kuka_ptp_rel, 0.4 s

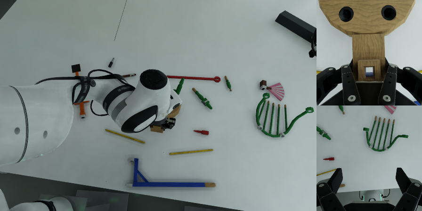R joints 0 -3 -2 -92 -1 89 4, 539 -419 391, -3 -1 -100, -8 -100 2, 87. L joints -47 6 0 -131 -1 139 -38, 385 38 65, 0 -4 -100, -8 -100 4, 54. Camera 140 8 756, 45 5 -89, 14 -99 1

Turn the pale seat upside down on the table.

L: PTP_REL {A1 -0.32, A2 1.87, A3 -0.10, A4 -1.07, A5 0.27, A6 2.70, A7 -0.86}
L: GRIP(12.9)
